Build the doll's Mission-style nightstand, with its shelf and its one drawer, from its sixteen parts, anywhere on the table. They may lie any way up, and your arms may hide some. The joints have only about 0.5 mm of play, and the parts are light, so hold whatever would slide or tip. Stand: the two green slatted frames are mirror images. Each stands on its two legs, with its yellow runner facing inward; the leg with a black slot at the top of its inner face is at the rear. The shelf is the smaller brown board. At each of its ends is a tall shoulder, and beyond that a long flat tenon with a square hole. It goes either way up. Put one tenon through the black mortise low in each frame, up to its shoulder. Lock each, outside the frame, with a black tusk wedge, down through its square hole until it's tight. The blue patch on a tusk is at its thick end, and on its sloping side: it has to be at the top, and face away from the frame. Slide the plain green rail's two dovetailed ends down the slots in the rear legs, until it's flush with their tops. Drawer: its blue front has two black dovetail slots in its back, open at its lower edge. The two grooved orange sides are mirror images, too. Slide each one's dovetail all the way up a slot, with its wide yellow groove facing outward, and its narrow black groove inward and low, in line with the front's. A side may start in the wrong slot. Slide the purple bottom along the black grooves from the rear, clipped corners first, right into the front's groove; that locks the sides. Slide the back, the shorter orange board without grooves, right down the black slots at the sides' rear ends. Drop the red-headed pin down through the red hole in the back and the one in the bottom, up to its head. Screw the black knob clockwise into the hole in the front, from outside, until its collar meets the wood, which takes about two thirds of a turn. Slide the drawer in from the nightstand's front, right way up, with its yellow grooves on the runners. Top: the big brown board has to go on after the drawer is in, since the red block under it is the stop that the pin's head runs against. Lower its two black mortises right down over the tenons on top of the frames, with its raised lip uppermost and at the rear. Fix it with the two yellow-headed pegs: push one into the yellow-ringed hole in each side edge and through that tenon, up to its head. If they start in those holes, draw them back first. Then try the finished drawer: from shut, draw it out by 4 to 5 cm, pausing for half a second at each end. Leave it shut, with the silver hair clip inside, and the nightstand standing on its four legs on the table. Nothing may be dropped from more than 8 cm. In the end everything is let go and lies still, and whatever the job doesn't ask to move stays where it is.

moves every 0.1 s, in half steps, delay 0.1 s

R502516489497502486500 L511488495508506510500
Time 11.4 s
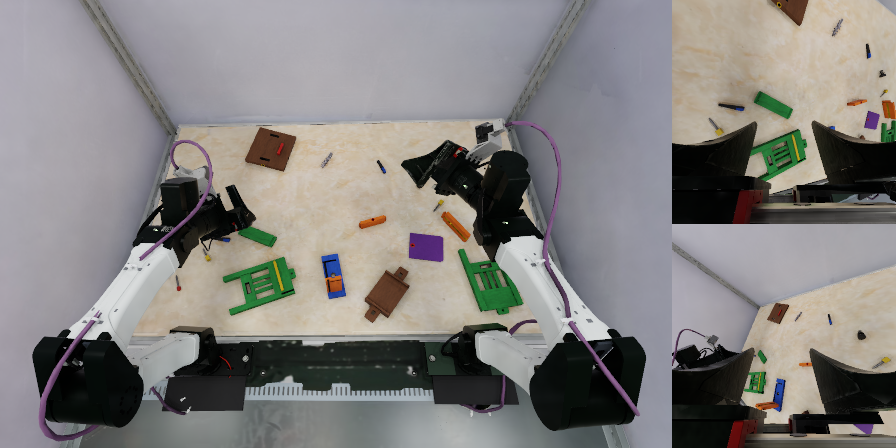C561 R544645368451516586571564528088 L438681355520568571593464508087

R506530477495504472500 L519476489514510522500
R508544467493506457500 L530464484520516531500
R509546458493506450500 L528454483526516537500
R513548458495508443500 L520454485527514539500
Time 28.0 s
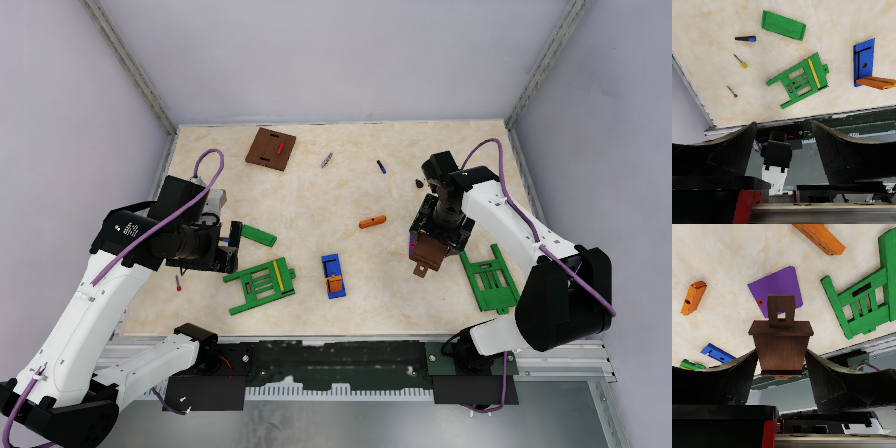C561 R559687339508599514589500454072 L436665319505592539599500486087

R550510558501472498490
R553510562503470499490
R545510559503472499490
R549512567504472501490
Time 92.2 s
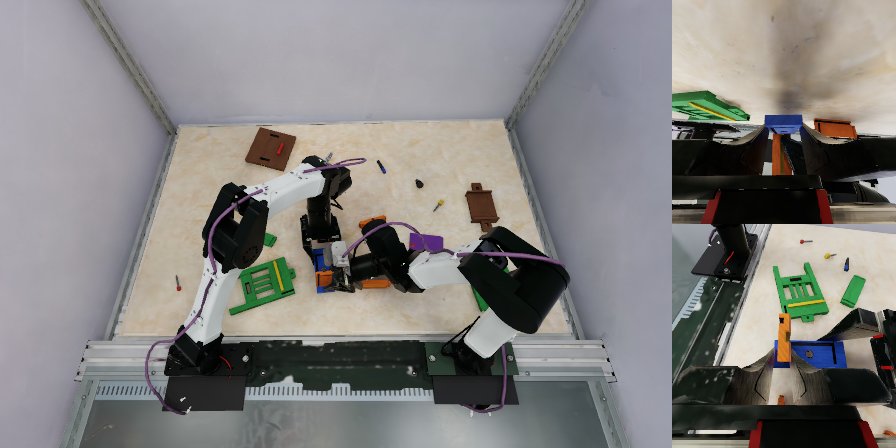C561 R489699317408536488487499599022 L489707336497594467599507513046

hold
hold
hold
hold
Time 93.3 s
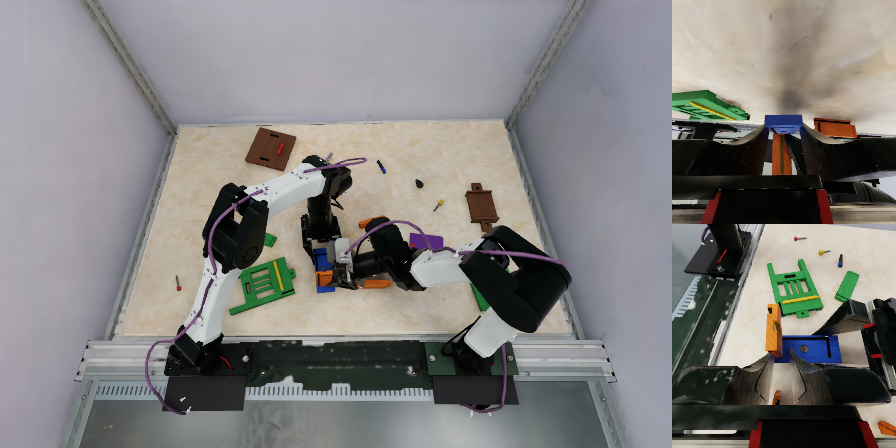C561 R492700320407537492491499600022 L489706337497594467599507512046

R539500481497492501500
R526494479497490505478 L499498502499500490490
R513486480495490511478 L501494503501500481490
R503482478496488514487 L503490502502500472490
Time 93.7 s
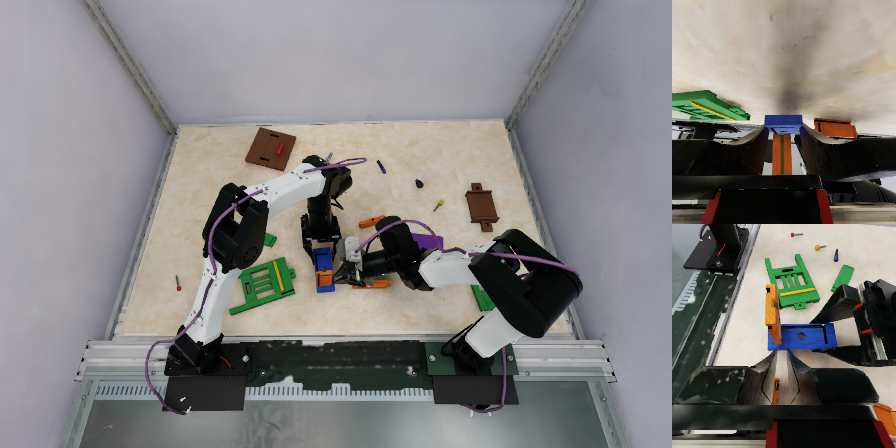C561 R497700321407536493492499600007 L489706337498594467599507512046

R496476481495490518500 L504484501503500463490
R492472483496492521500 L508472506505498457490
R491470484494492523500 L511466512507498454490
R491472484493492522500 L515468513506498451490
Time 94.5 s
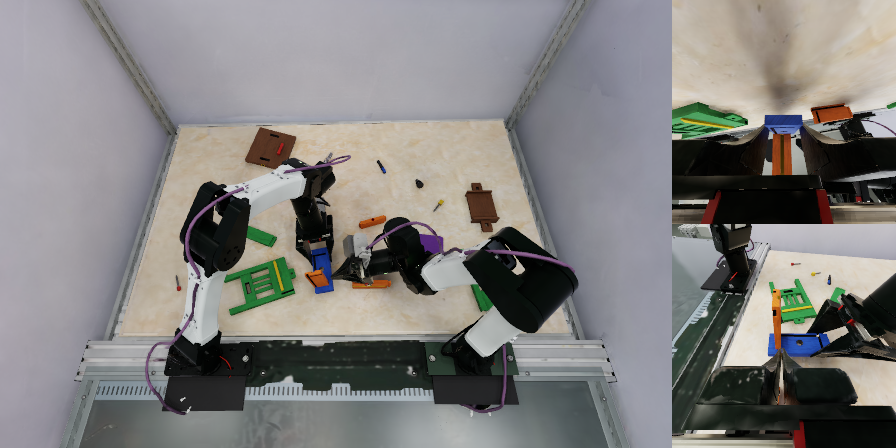C561 R495694320403522491491499600000 L489705336520592466598483512046

R502500487496494502500 L511484505504500483490
R502504487494494501500 L507484504503498485490
R503506485496494499500 L507484504503498485490
R503506488496494499500 L505484503503498488490
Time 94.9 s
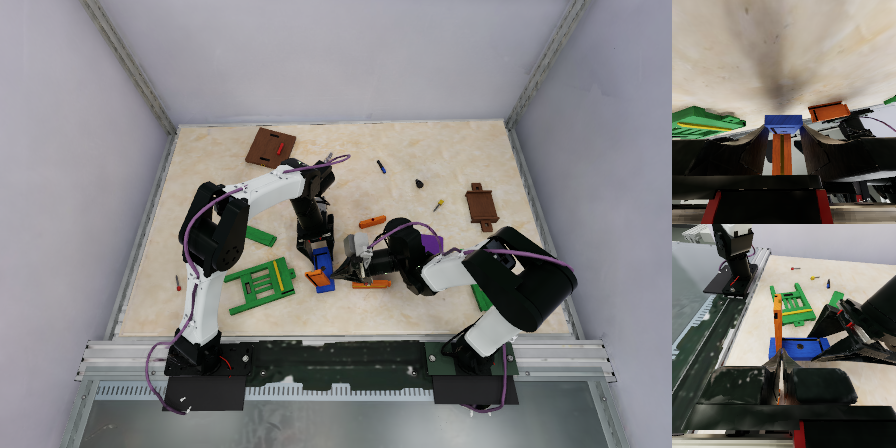C561 R494693320402519490490499599000 L490704336524591467597478511046

R502506489 L502488504503498492490
R502506494 L503494502
R502506497
R501504498 L499506497
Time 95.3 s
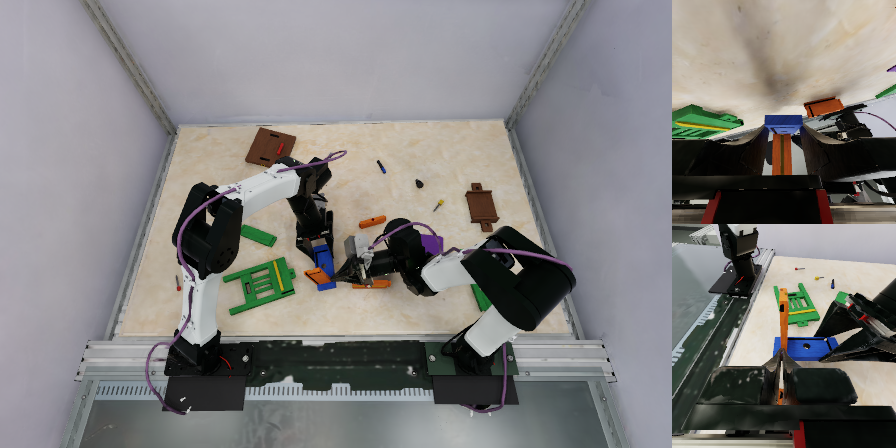C561 R495693318403519488488501599000 L491702337529591469596474512046

L498506496
L497504498
hold
hold
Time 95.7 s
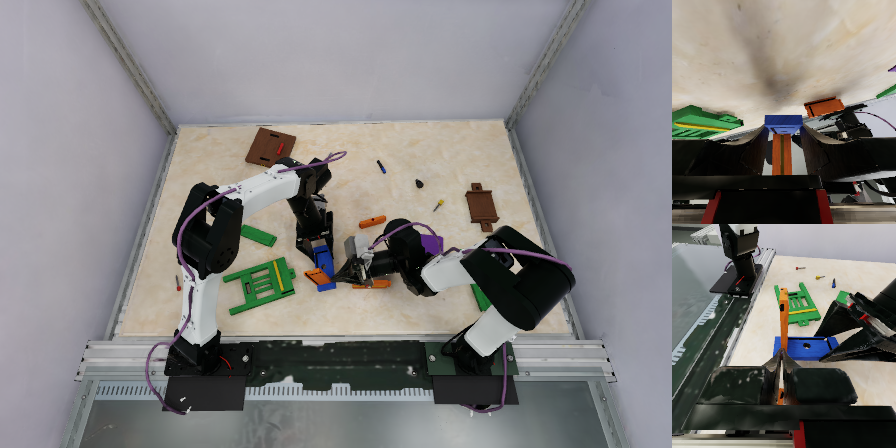C561 R495693318403519488488501599000 L490702337529590468596474512046

hold
R501502503
R499502504
R501502506
R500502507
R494502506
R489502502
R484500502
R482502505
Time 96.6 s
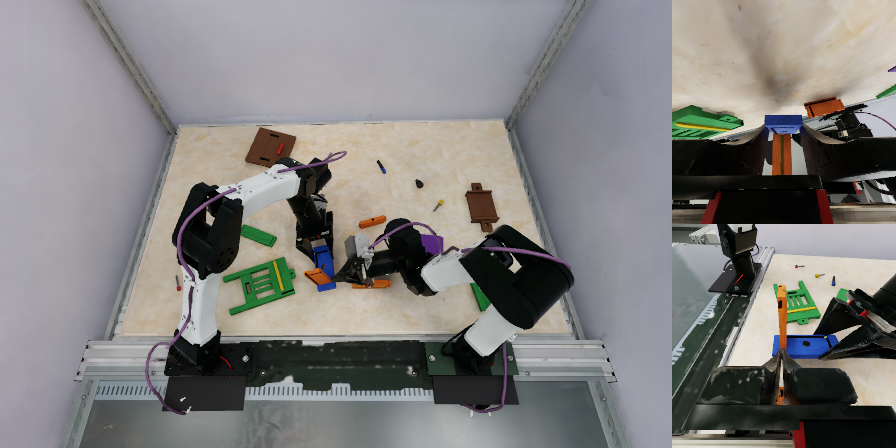C561 R495694319403520488488502599000 L490703337528591469596474512046

R479502503
R476500503
R476500503
R477500506
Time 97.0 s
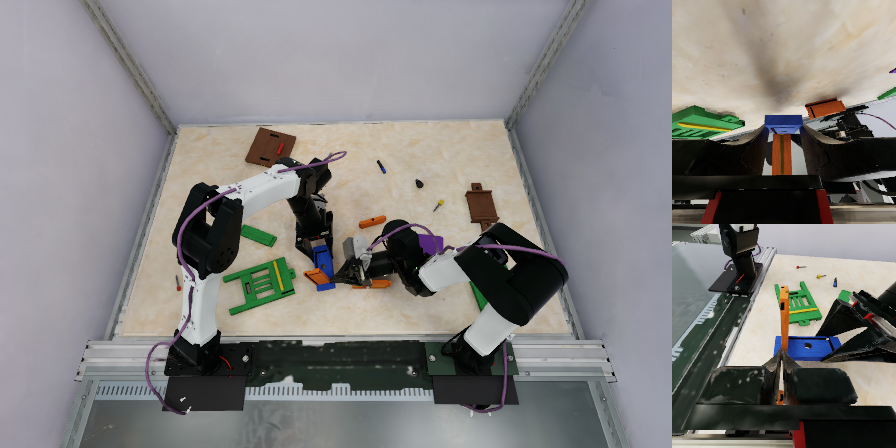C561 R494695318403519487487501599000 L490703337527591469596475511046

R480500508 L504498498
R483498510 L504498498
R486498510 L504498498
R488498511 L504498498
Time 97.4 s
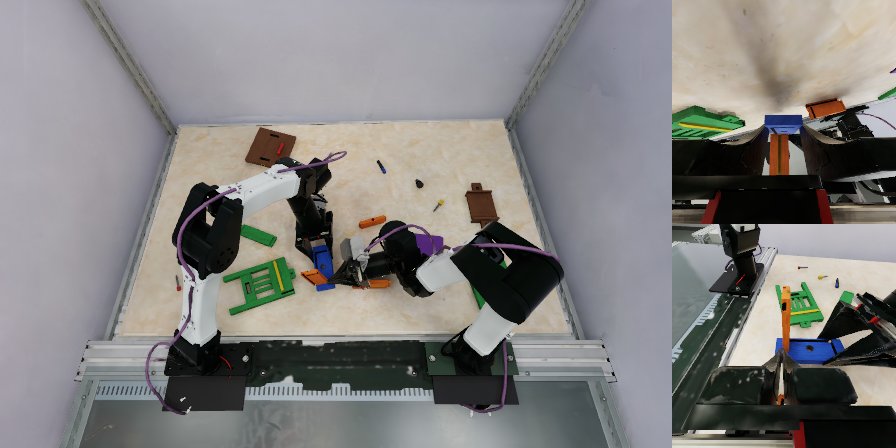C561 R493695318403519486486501599000 L490703337527591469596475511046

R488498511 L504498498
R488498511 L504498498
R489498509
R494498508
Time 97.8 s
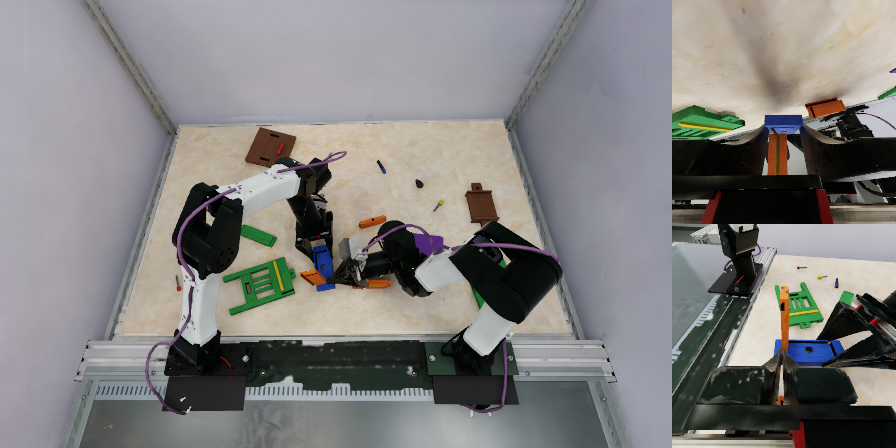C561 R492695318403520487487501599000 L490703337528591469596475511046

R497498508
R499498504
hold
hold
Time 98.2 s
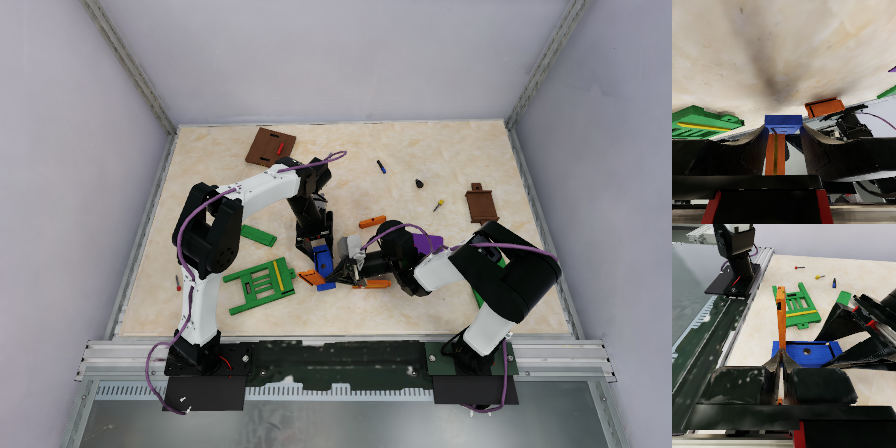C561 R491695319403520489489501599000 L490702337528591469596474511046

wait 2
R496500499
R494500498
R491502499
R488502499
R493500500
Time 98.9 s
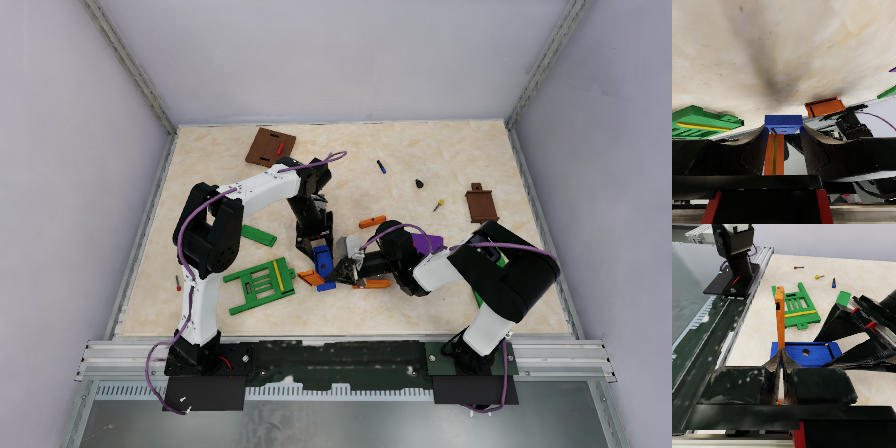C561 R490695319403520489489501599000 L490703337528591468596474511046

R498498499
R501498498499500502524
R501498498499498502524
R501498498499498502521
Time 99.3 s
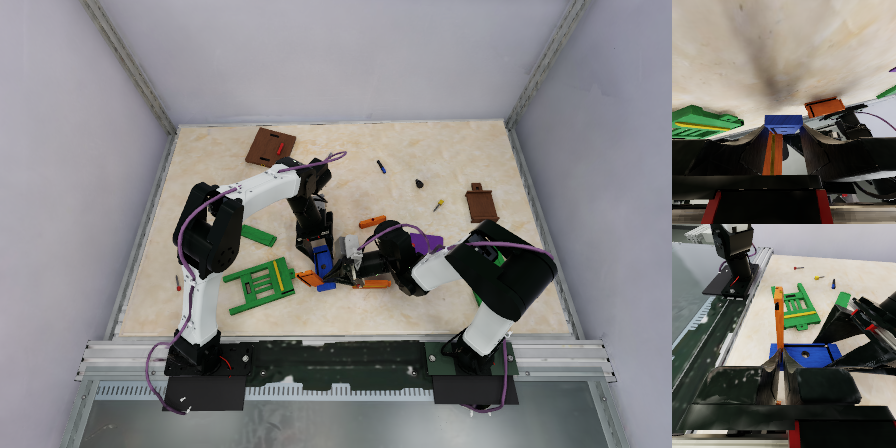C561 R490695319403520489489501599012 L490703337528590468596474512046

hold
hold
hold
hold
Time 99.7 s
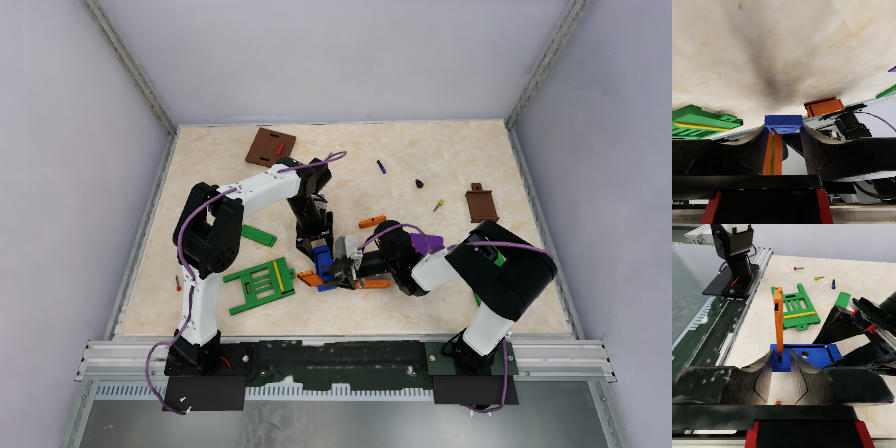C561 R490695319403520489489501599023 L490703337528590468596474512046

hold
hold
R501498496
R501498496
R501498496
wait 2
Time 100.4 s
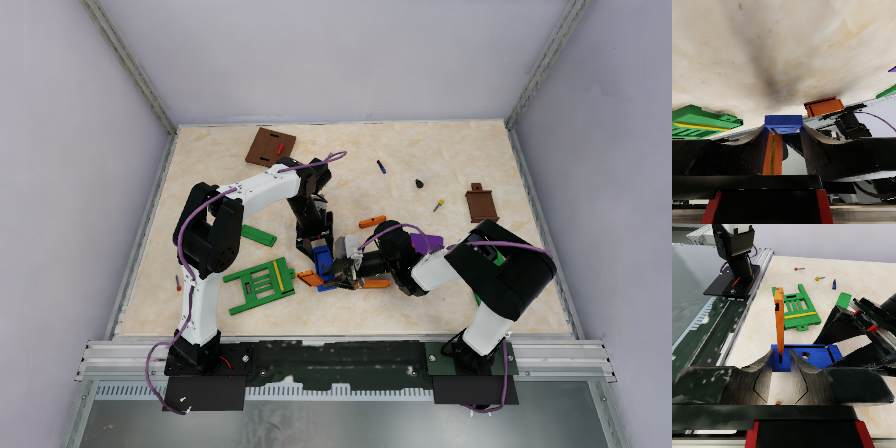C561 R490695319403519488488501599023 L490703337528590468596474512046

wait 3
R496500499
R491502496
R488504497
R484504499
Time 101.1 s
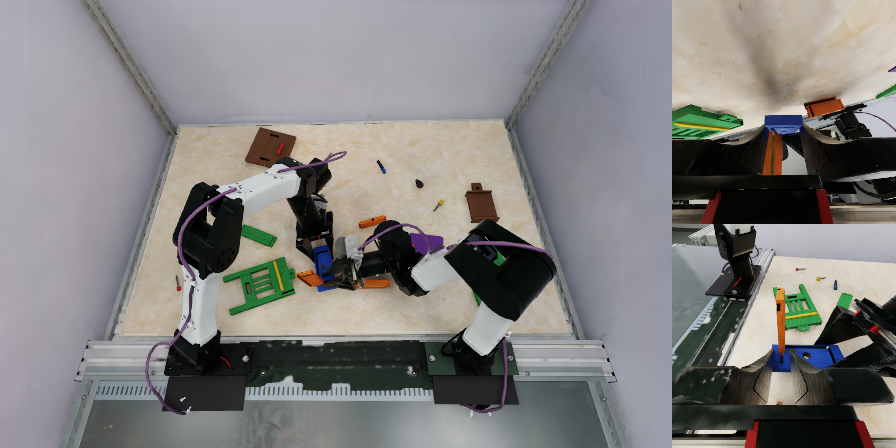C561 R490695319403519487487502599023 L490703337528590468596474512046

R482504498
R479504498
R483502503
R487502506
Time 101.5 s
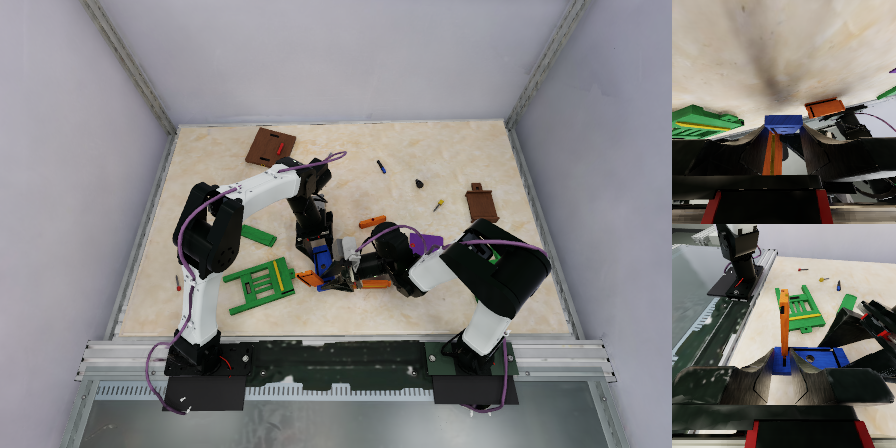C561 R488696317403519486486502599024 L490703337528591468596475512046

R490500508503506499500
R492500509503506499500
R493500507503506499500
R493500507503506499500
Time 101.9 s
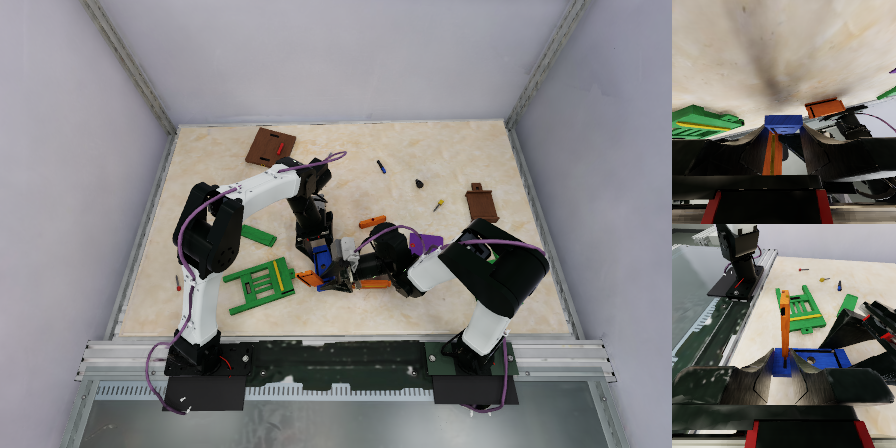C561 R488696317403519486486502599024 L490703337528591468596475512046

R493500507
R496500507
R498498506
R499498504
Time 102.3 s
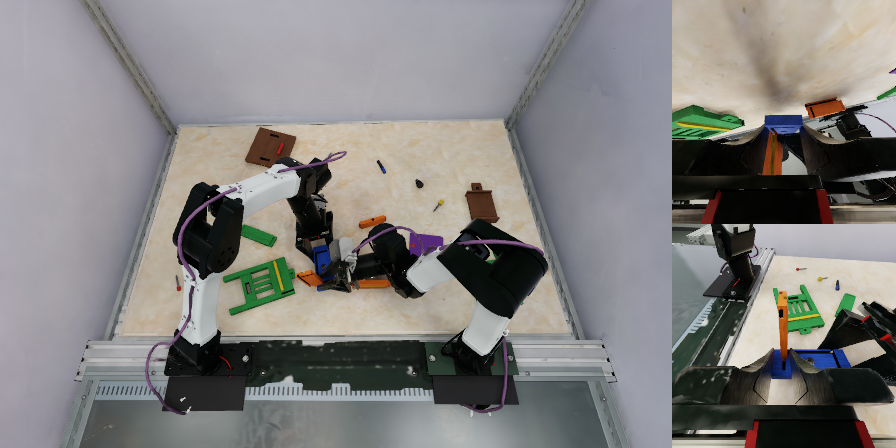C561 R487696318403520488488501599024 L490703337528591468596475512046

hold
hold
hold
hold
R500498500502498501482
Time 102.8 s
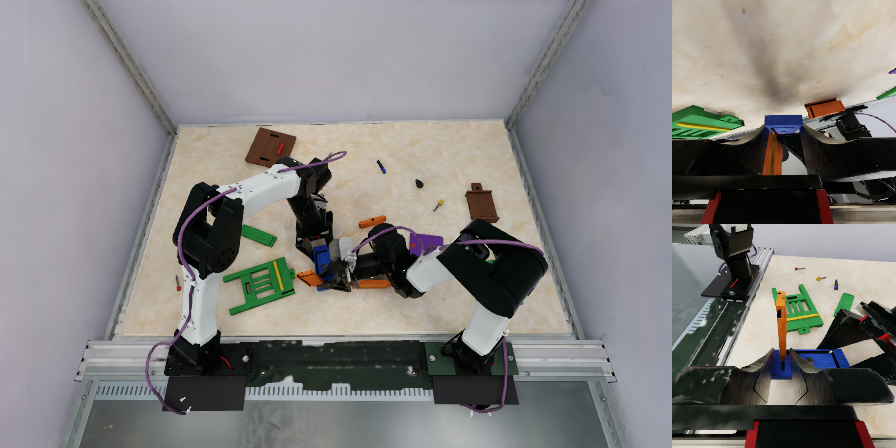C561 R487696318403520489489501599024 L490703337528591469596475512046

R500498500502498501482
R500498500500498500488
hold
hold
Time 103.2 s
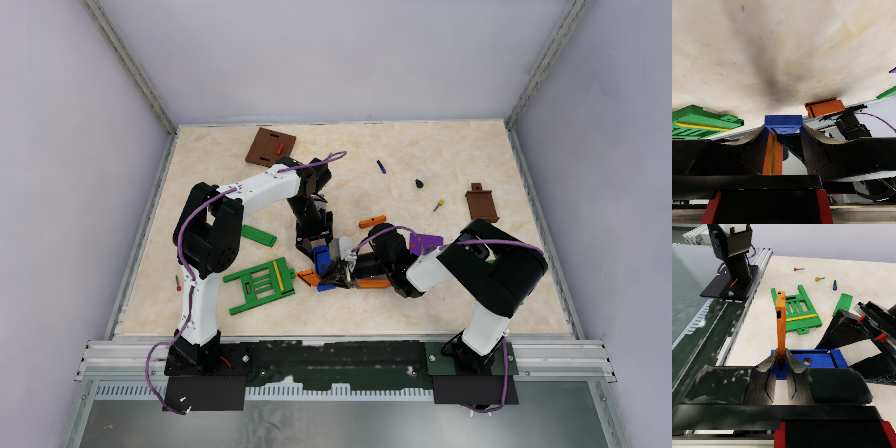C561 R487696319403520489489501599010 L490703337528591468596475512046

hold
R498500496
R495502497501498503491
R492502494
R489502495
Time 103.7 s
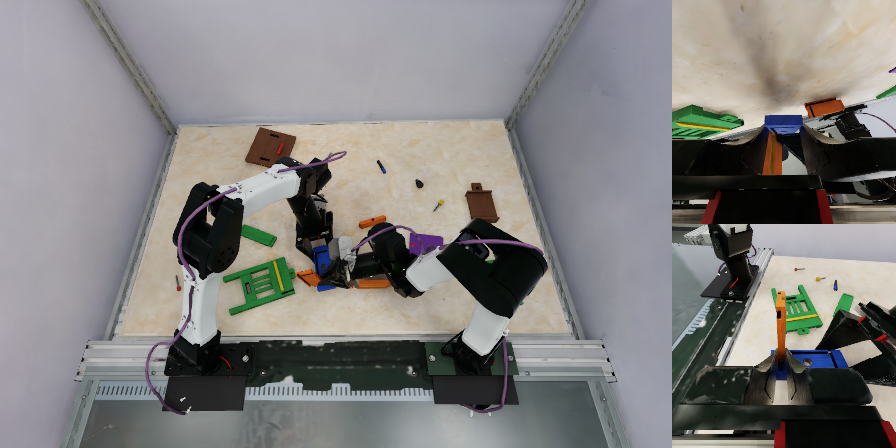C561 R486696319403519489488501599010 L490703337528591468596475512046

R487502494
R486504496498500503491
R487502494
R490502493
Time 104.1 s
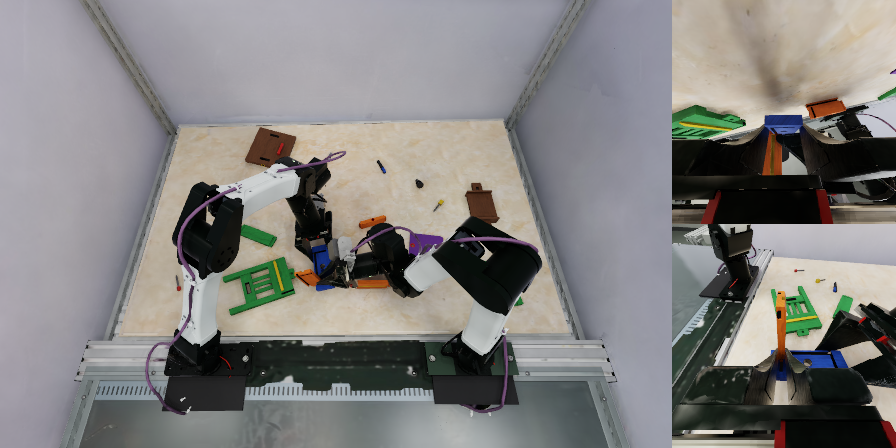C561 R486696319402518488488500599010 L489703337527591469596476512046

R493500493 L507498497
R493500493 L507498497
R493500493 L507498497
R493500493 L507498497
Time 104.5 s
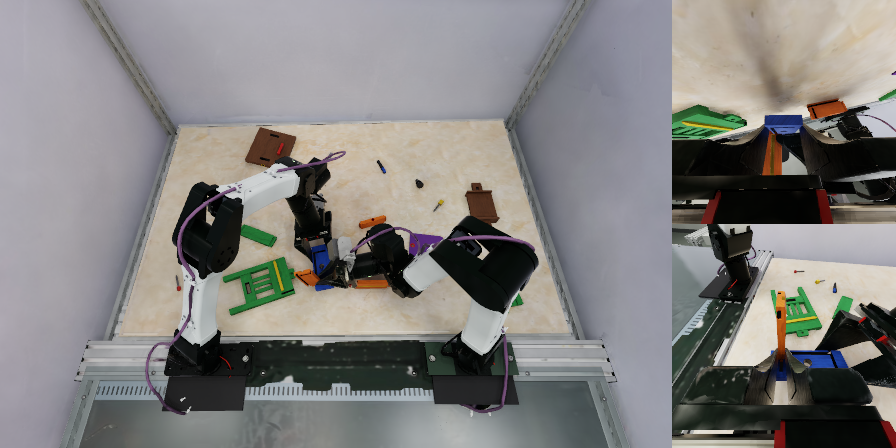C561 R485696319402518488488500599010 L489703337526591469596476511046

R494502494 L507498497
R496502495 L507498500
L509498501
L509496501
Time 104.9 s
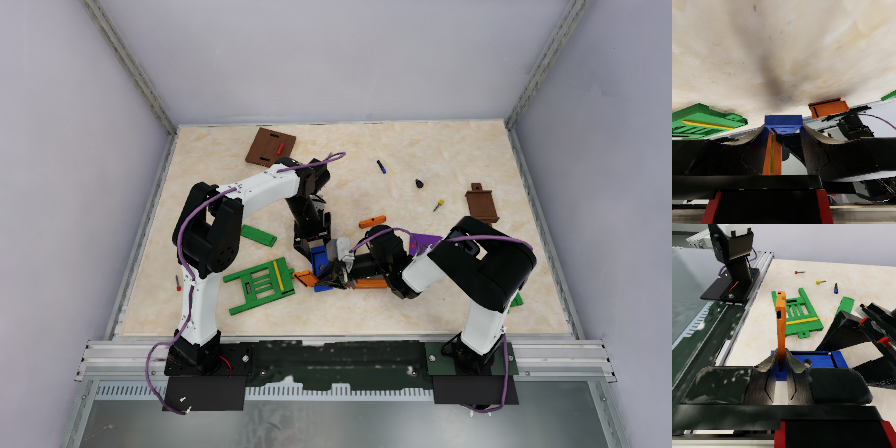C561 R484696318402517488488501599010 L488703336526591468597477511046

L509496501
L509496501
L509498501
R498502499504500501491 L509498501
R497502501507502500491 L509498501
R494502501509502501491 L508498503
R493502503512502501491 L509496504
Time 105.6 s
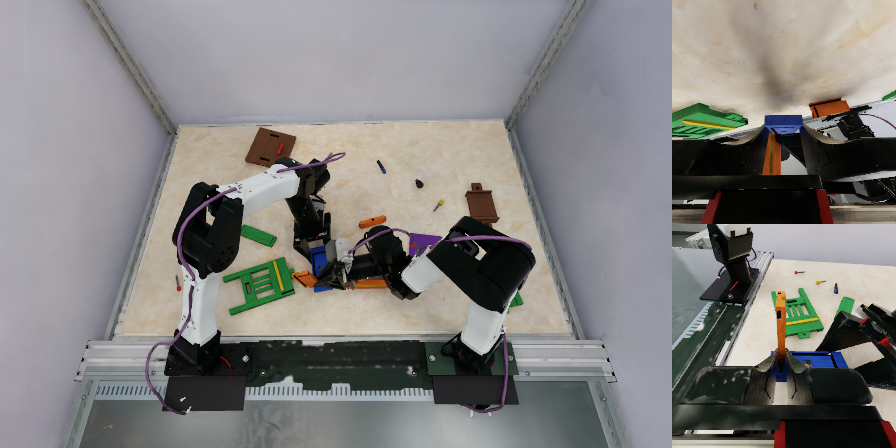C561 R484696318402517489489501599010 L488703336526591467597477511046

R495502504509500501491 L508496503
R493502503509500501491 L508496503
R493502503502502501491 L508498503
R492502502497502501491 L506498502
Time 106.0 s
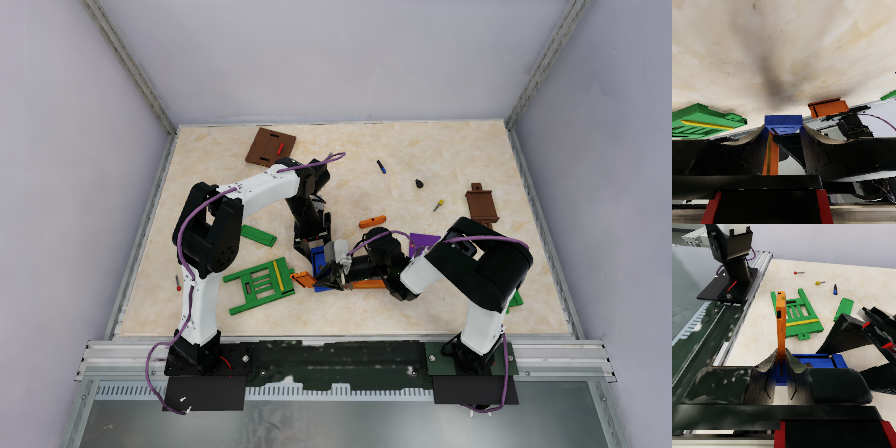C561 R483697318402517490489499599010 L489703336526591468597477512046

R492502502 L506496502
R492502502 L508496503
R489500502500500500491 L508496503
R489502502503500499491 L509494501
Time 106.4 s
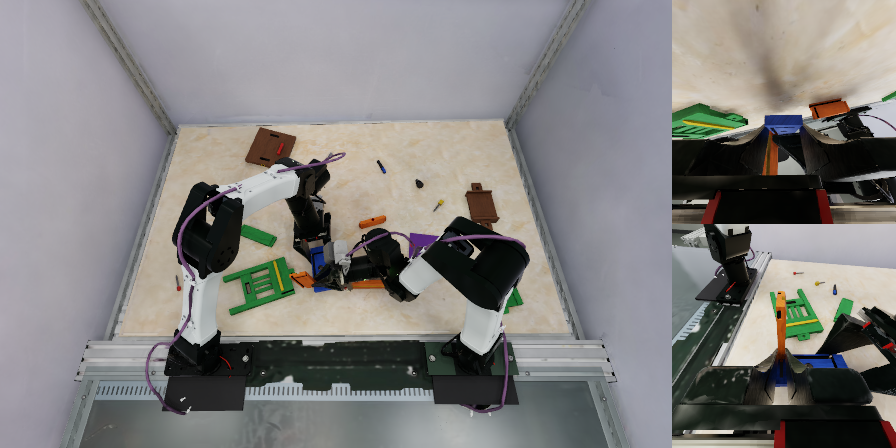C561 R483697318402517490490499599010 L488703336525591468597477511046

R489500502 L511494502
R490500501 L511494502
R492500502 L511494502
R493500503 L511494502
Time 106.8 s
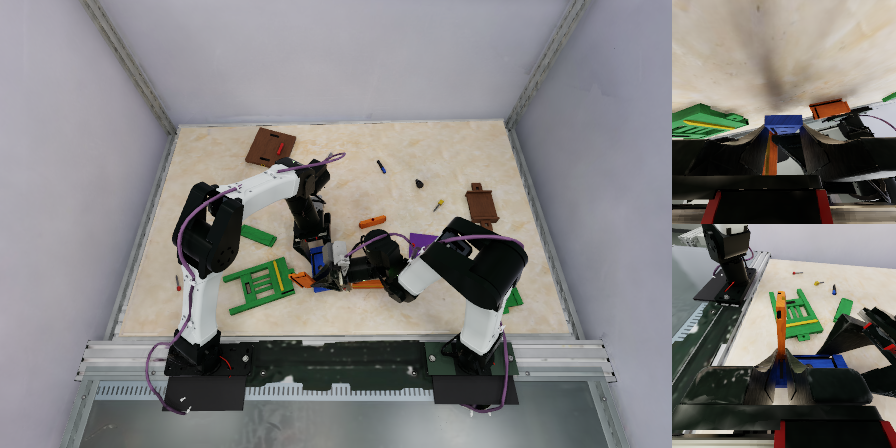C561 R482697318402517491491499600010 L488704336525591468597478511046

R493500503 L511494502
R493498503 L511494502
R494498501 L511494502
R494498501 L509494501
R494498501 L509494501
R494498501 L509494501
R494498501 L509494501
R494498501 L509494501
R496498502 L509494501
R492500502 L509494501
R487500501 L509494501
R484500502 L509494501
R480500501 L509494501
R484504502 L496498499
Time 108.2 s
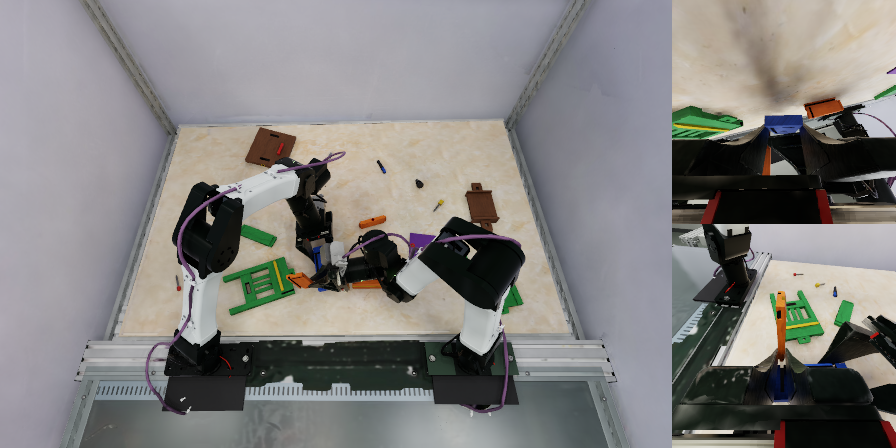C561 R480697317402516489489498599010 L492702337533589468594471515046

R495508511 L463512497503508517490
R498508511 L462512496502508518490
R499506512 L462512496502508518490
R502504511 L466510497501506517490
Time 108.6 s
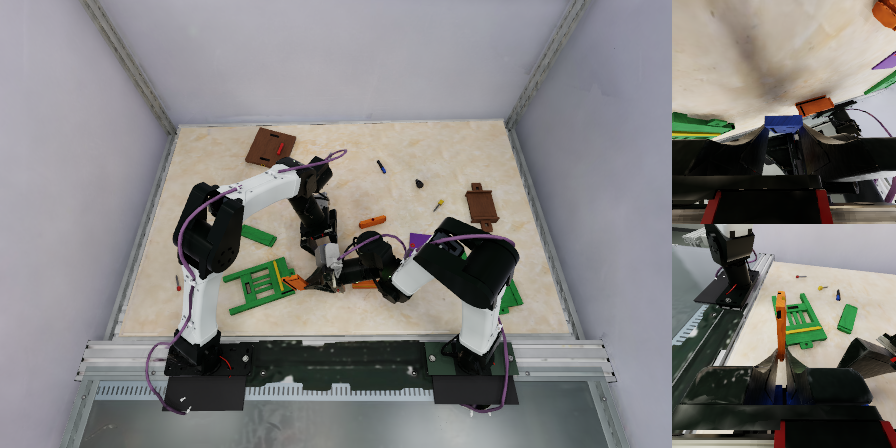C561 R478697316402516488487497599010 L494702337535588468594468514046

R506504513 L468510498502506516490
R507506514499506497491 L471510500503504514490
R507506514498506496491 L476512500504504512490
R508508513498506496491 L477512499502504511490
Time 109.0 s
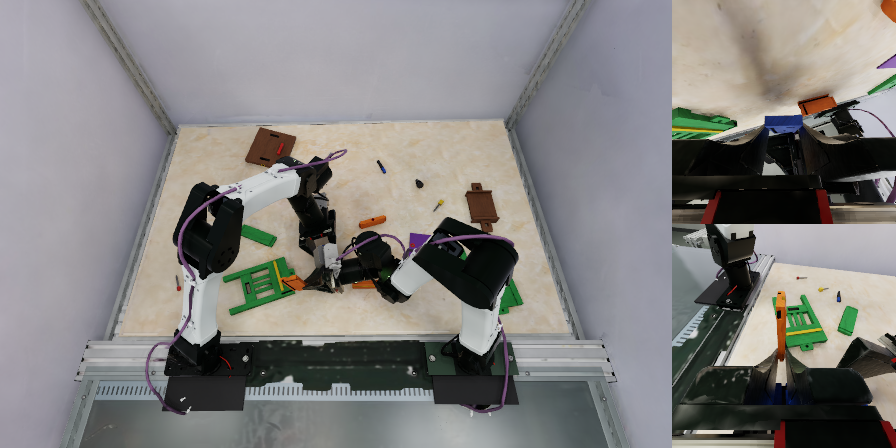C561 R477697316402516488488497599010 L492701337532589468595471513046

R507506512 L483512501502504508490
R507506507 L487510501501502506490
R505504503 L494508501
R505504503 L499506502
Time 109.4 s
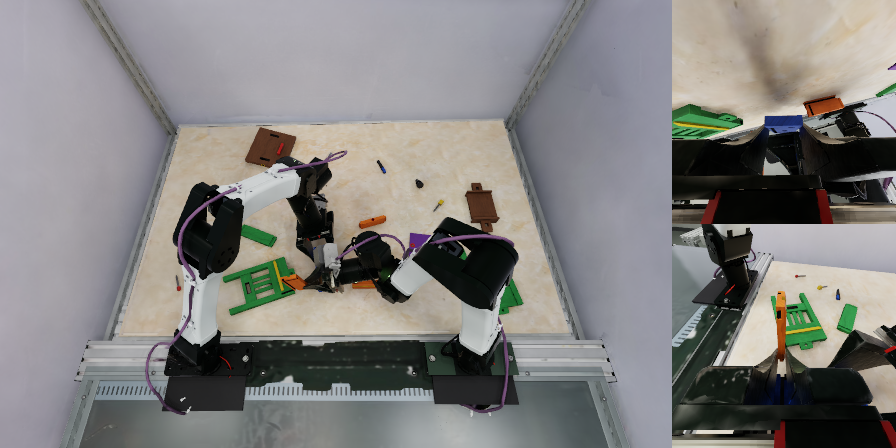C561 R477697317402517489489498599010 L491702337528590468596474511046

R503502502 L500506500
L500504500
L502504501
L503504499
L503504499
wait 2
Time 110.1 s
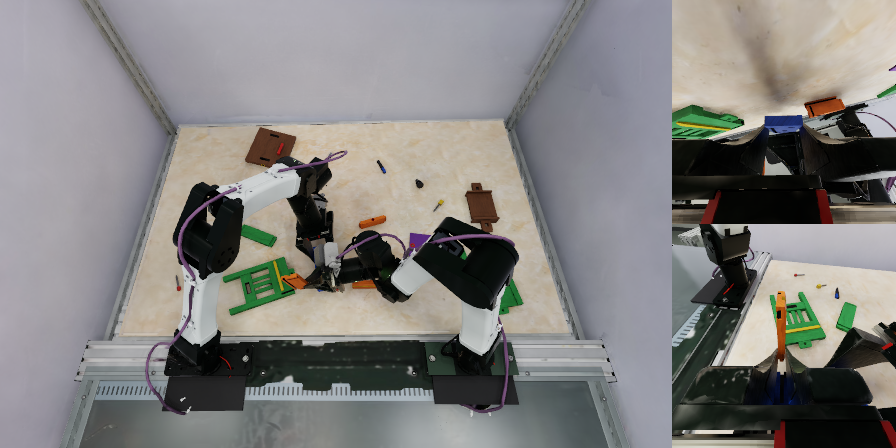C561 R478697317402517490489498599010 L490702337528591468596474511046

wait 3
R496488495
R493474493
R490462493
R486450496502498504491
R491436503504498501491 L484502513500492500490
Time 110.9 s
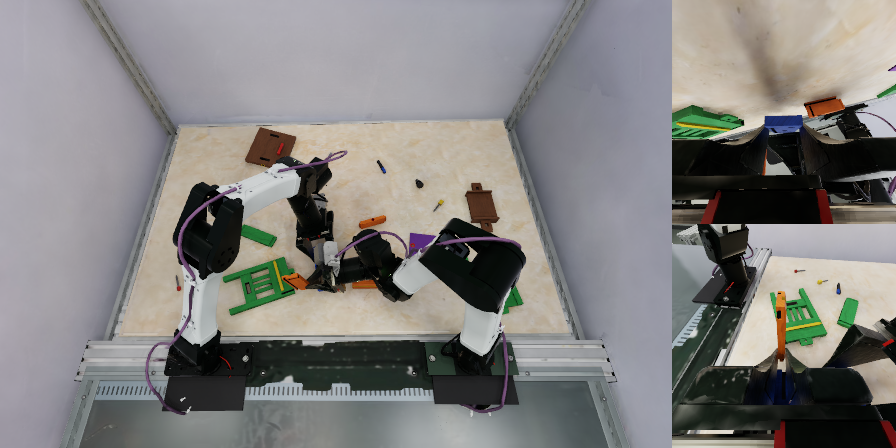C561 R479697317403521490490501600010 L490702337528591468596474511046

R499428509508498496491 L468504529500486500490
R508432513508498488491 L448504549500478500490
R519446518509500482491 L438500564500472500490
R518472512507500483491 L451500551503478499490
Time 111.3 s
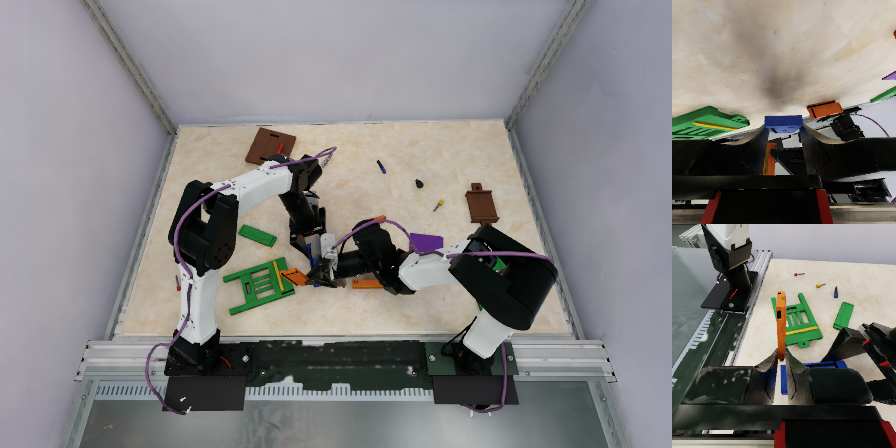C561 R480687318404525490490501599010 L484703343531590470594475521046

R526492515506500477491 L449500548503478499490
R529498514508500474491 L448500545503478499490
R523488516510498478491 L452500540503480499490
R526478522513498477491 L441500545503476499490
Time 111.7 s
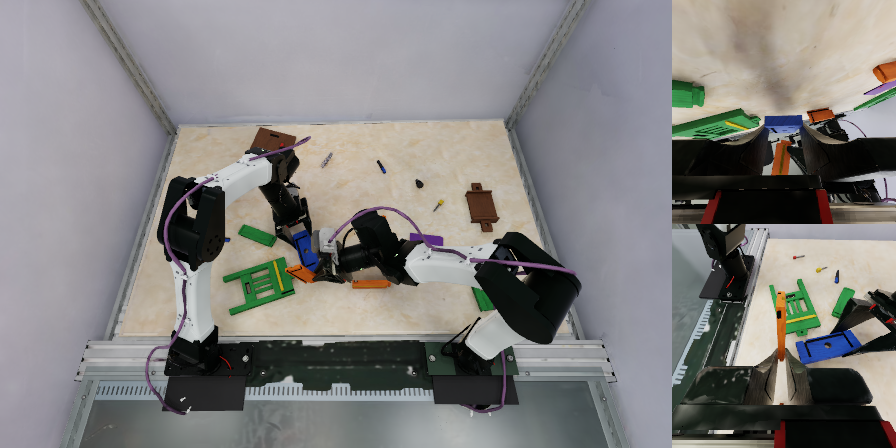C561 R485689320409540491492505600010 L475703350534590474591475532046

R530478523512498475491 L433500546503474499490
R529482522511498476491 L444498540503478499490
R538488523510498471491 L466498525503486499490
R547492524510498463491 L491498513
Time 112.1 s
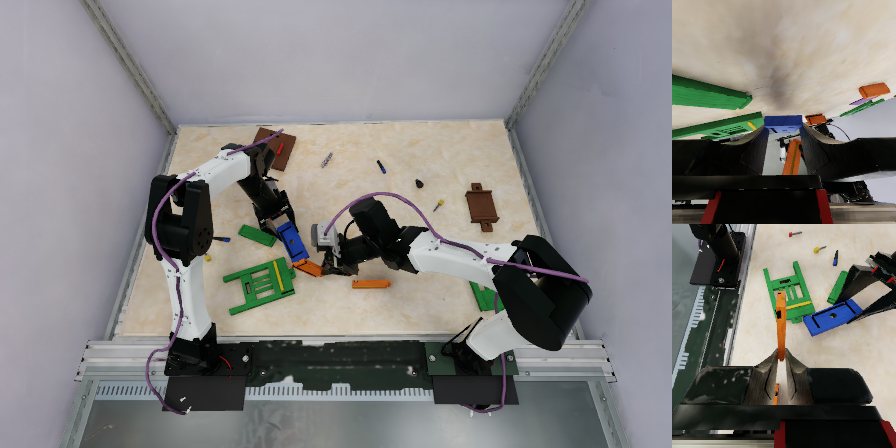C561 R489688322414551492493504600010 L465703355537590478586475544046

R555494530510500456491 L507498504
R560496533511500455491 L511498502
R565508532509500451491 L511498502
R569520530507498447491 L511498502
